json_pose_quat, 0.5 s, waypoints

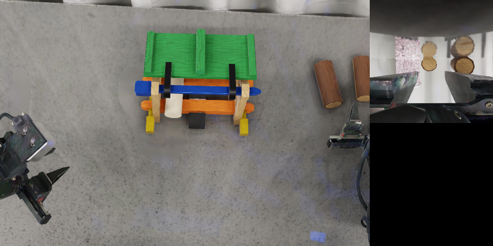R 497 -326 31, 96 2 -28, -2 100 1, 48. L 358 208 125, 47 -54 -70, 77 64 1, 36. Camera 163 2 834, 35 1 -94, 2 -100 0
{"right": {"position": [0.497, -0.326, 0.031], "rotation": [0.598, -0.005, 0.801, 0.007], "gripper": 0.048}, "left": {"position": [0.358, 0.208, 0.125], "rotation": [0.355, 0.392, 0.834, -0.158], "gripper": 0.036}}

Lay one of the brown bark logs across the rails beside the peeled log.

{"right": {"position": [0.524, -0.327, 0.016], "rotation": [0.597, 0.000, 0.802, 0.005], "gripper": 0.049}, "left": {"rotation": [0.355, 0.391, 0.834, -0.159], "gripper": 0.034}}
